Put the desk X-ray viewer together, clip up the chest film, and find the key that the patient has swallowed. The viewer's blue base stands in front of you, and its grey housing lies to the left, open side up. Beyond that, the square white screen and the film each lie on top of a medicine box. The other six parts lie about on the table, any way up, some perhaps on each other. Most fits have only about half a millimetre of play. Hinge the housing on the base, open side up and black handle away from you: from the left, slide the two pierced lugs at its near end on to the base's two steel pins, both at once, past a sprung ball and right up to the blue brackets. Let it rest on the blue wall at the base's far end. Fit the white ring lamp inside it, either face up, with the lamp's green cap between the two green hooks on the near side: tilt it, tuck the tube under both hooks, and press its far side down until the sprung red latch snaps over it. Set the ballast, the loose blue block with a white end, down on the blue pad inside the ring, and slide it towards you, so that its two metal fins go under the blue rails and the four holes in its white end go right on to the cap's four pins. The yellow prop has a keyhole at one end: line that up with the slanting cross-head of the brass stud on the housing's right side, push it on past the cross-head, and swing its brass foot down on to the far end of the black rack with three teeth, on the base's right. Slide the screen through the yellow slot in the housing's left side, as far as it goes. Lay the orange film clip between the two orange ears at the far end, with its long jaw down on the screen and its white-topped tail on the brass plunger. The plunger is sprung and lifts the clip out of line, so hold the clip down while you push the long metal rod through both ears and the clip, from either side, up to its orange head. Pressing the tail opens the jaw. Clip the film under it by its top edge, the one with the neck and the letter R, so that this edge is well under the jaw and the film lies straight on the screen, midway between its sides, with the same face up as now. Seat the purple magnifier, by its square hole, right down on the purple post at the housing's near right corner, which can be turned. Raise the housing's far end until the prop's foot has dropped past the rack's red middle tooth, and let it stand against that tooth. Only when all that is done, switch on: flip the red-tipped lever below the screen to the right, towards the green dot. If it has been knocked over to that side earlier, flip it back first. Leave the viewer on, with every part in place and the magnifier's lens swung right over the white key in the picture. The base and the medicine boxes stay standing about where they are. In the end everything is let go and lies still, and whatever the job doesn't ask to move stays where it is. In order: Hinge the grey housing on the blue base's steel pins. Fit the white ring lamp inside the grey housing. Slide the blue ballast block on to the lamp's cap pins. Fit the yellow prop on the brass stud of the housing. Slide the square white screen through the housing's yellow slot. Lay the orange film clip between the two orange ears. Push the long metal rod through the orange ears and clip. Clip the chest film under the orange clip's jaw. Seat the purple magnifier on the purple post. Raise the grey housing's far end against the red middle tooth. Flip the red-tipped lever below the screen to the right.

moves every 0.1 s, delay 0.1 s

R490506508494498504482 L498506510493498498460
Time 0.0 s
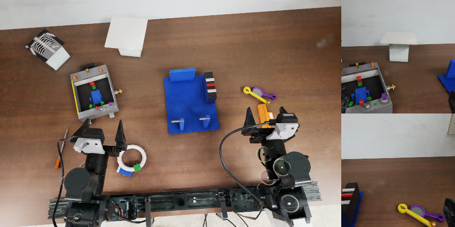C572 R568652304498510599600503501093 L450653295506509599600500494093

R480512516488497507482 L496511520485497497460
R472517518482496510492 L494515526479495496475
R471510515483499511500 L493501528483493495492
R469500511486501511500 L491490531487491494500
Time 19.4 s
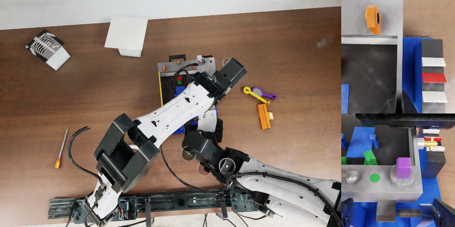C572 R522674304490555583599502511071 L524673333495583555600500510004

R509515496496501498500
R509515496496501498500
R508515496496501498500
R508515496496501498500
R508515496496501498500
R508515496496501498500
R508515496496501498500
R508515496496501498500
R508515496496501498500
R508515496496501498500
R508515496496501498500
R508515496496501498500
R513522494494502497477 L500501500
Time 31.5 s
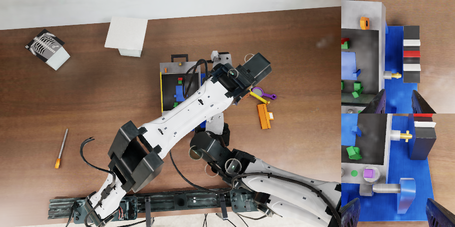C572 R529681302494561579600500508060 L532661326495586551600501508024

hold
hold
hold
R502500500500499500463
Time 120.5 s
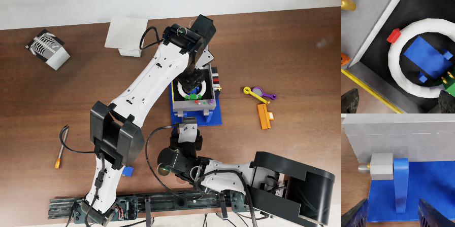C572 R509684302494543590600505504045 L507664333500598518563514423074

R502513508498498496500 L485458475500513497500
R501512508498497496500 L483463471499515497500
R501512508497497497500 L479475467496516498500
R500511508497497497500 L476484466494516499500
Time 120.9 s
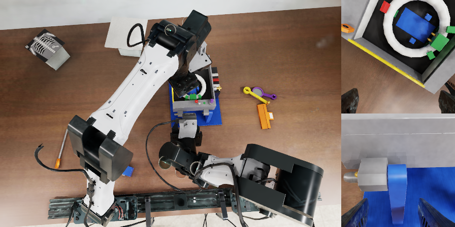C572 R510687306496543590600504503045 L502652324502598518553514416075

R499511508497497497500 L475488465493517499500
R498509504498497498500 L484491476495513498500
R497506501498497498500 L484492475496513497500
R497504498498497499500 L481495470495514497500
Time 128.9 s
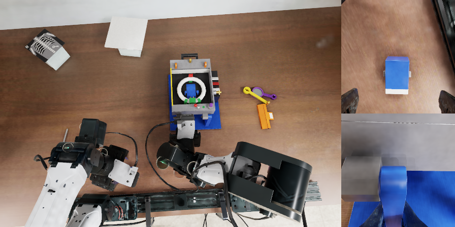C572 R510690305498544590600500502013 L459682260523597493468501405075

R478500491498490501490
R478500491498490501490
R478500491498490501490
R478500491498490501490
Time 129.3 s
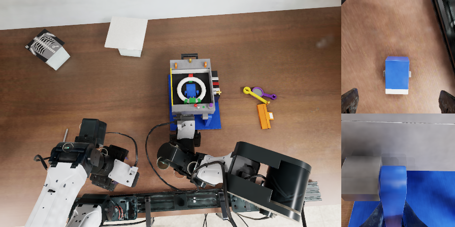C572 R510690305497543590600500503012 L459682260523597493468501405075

R478500491497490501490
R478500491497490501490
R475500491498487501490
R474500491498484501490
R472500490498482500490
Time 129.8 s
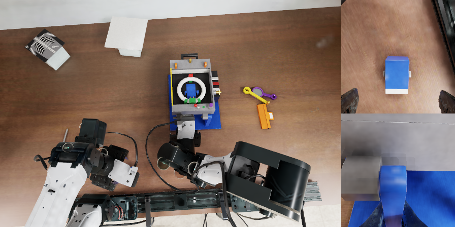C572 R510690306497543590600500504013 L458682260523597493468501405075

R470500490497480500490
R470500490496481500490
R471500490496482500490
R470500490495483500490
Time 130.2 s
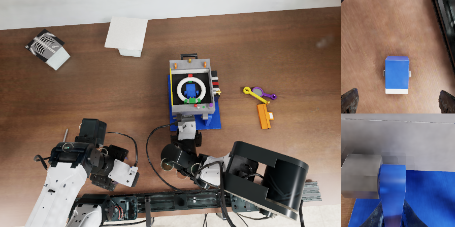C572 R510690305493541591600500507013 L458682260523597493468501405075

R471500490495484500490
R470500490495484500490
R470499491495484500490
R470499491495484500490
R470499490495484500490
R468500490495483500490
R465500490495483500490
R463500489495482500490
R460499489495481500490
R460499489495481500490
R460499489495481500490
R460499489495481500490
R460499489495481500490
R460499489495481500490
R460499489495481500490
R460499489495481500490
R460499489495481500490
R458499489495481500490
R456499488495481500490
R454499488495481500490
R451499488495481500490
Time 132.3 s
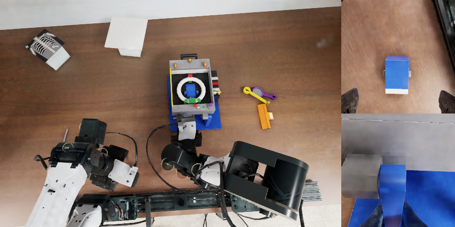C572 R510690305493541591600500507013 L458682260523597493468501405075

R450499488496481501490
R449499488496481501490
R451499487495481501490
R452499487495481501490
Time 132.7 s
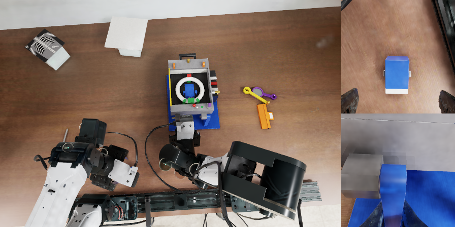C572 R508690306494541591600500507013 L458682260523597493468501405075

R454499487495481501490
R455499487495481501490
R455499487495481501490
R455499487495481501490
R455499487495481501490
R455499487495481501490
R462499489496484501490
R469499491497487501490
R476500493497489500490
R482500495498492500490
R488500496499494500490
R493500497499497500490
R497501498499498500490
R499501499500499500490
hold
R499501499
R499501499499498500539
R499501499499498500539
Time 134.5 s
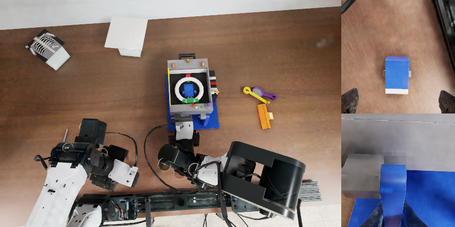C572 R508690306494541591600500507013 L458682260523597493468501405075

R500501498499499500525
R501501499
hold
hold
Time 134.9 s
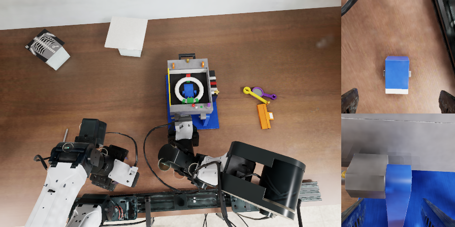C572 R507690305492542591600500508050 L458682260523597493468501405075

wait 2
R501498496500500500505
R501497492500500500505
R501493487
R502488485501501503500
R503486485502503504500
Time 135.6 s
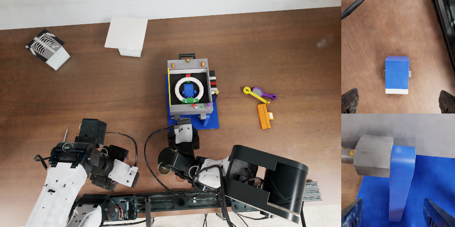C572 R507690302491544589599497511055 L458682260523597493468501405075

R503486488503504504500
R503487490503504504500
R503488493503504504500
R502489497504504505500
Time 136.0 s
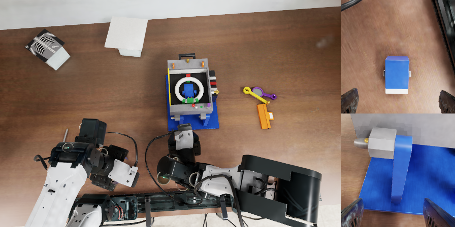C572 R508688297491545589599497512055 L458682260523597493468501405075

R502490498503504504500
R503490496503504503500
R502489495503503503500
R500487495503503505500
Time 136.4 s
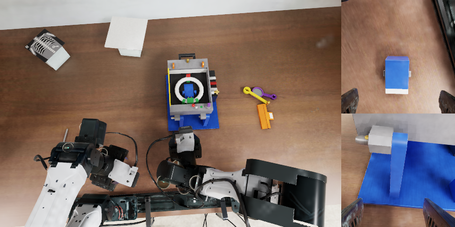C572 R508688294491544589599497512055 L458682260523597493468501405075

R501489498503504504500
R500491501503504504500
R499491503504503504500
R498491503504503504500
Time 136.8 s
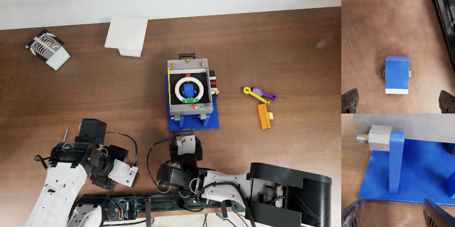C572 R509687293491544589599498511055 L458682260523597493468501405075

R499492503503503503500
R499493502503502502500
R499494502502502502500
R498494502
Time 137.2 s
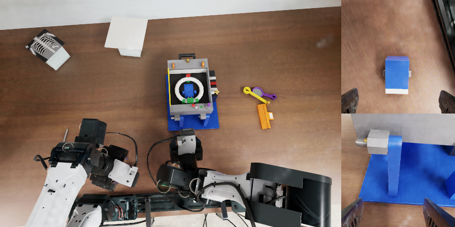C572 R509686293492543590600499509055 L458682260523597493468501405075

R497495501
R497496501
R498498500
hold
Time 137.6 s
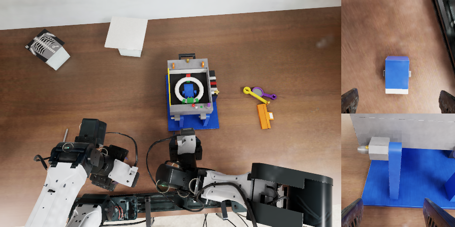C572 R509685293492542591600500508055 L458682260523597493468501405075

hold
hold
L503510500
L504519500499500500500
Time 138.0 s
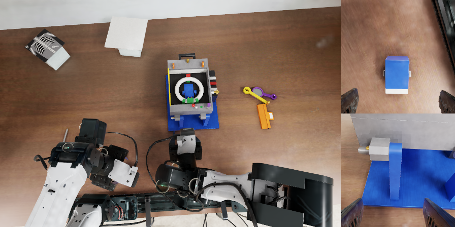C572 R508684293492542591600500508055 L458682261523597494468502405075

L504519497497500500500
L505517495496500500500
L505515496
L505515496
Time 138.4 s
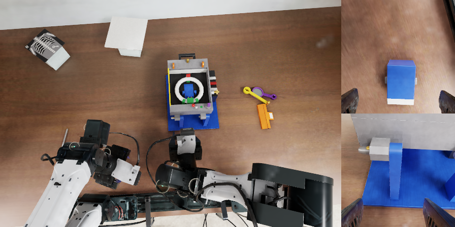C572 R508684293492542591600500508055 L459688261523597494468501405075

L504512495497499499500
L504510496
L505509496
L505509496
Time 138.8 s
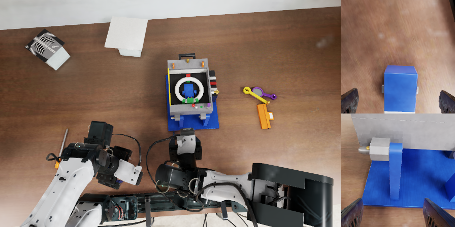C572 R508684293492542591600500508055 L460692261523597492469500405075

L506509496
L506509496
L505506496
L504503495
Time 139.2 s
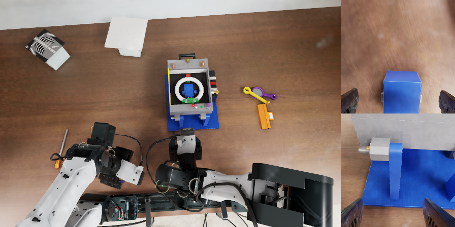C572 R508684293492542591600500508055 L460695261523597493469500405075

L504501496
L504501497
L504500497
L504500497
L503500498
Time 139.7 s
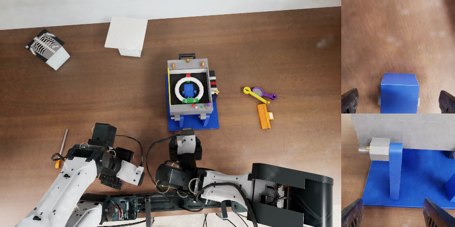C572 R508684293492542591600500508055 L460696260523597492469499405075

L502500499
L502500499
hold
hold
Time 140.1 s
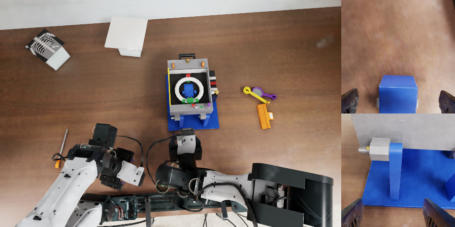C572 R508684293492542591600500508055 L461696260523597491469499405075

hold
hold
hold
L500500501501500500460
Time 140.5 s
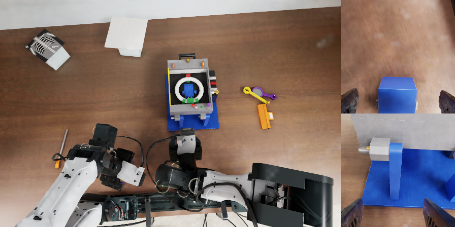C572 R508684293492542591600500508055 L461696260524597491469499405075

L500500501501500500460
L500500501500500500460
L500499501500500501464
L500499501500500500468
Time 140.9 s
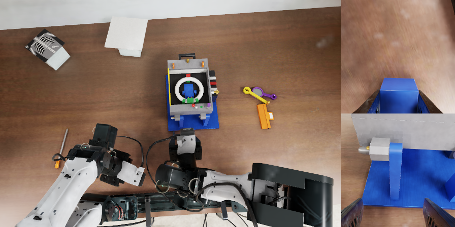C572 R508684293492542591600500508055 L461696260524597491469499405032

L499499501500500500468
L499499501501500500468
R504486502499499499500
R507472504497498498500
R508460507496497499500
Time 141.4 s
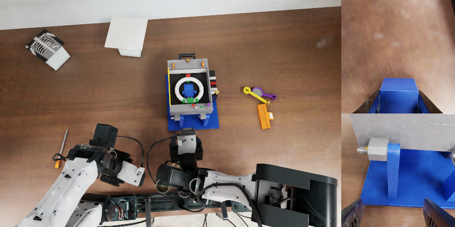C572 R509682293492543590600499509055 L461696260524597491469499405032

R504472507497498499500
R510469511495495496500 L499480506503500501490
R520463513491493492500 L499460511505500502490
R528452519487490491500 L502452517506497502490
